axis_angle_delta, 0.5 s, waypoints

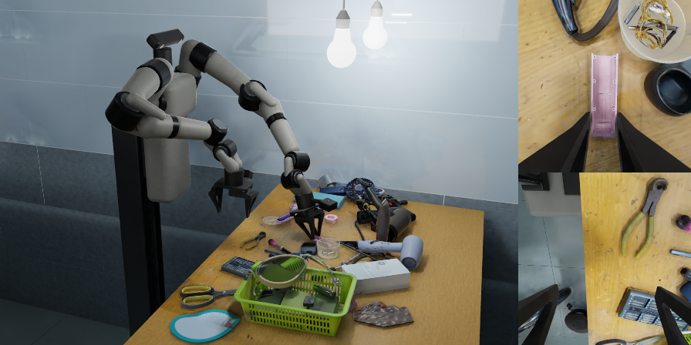R 295 -180 116, -2 -1 -100, 100 0 -2, 89. L 515 -58 18, 34 -16 -93, -42 -91 0, 25. Camera 910 -1656 823, -32 88 -34, 94 34 0

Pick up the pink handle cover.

left position: -0.2 -0.2 -0.1; rotation: -0.27 0.30 -0.91 0.3; gripper: 1.7
